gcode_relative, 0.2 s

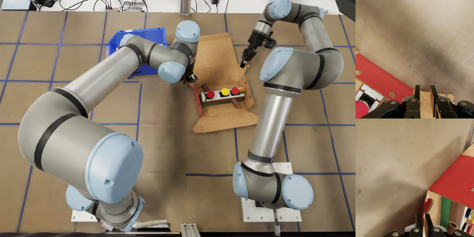R 627 -304 47, -70 39 -60, -65 1 76, 7. L 482 15 145, -1 0 -100, 71 70 0, 16. Camera 28 52 959, 31 -1 -95, 0 -100 1

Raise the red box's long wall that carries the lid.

T1 G91 G1 X-2.1 Y-0.3 Z2.8 A0.0 B0.0 C0.0 S0.0
T2 G91 G1 X0.0 Y0.0 Z0.0 A0.0 B0.0 C0.0 S16.5
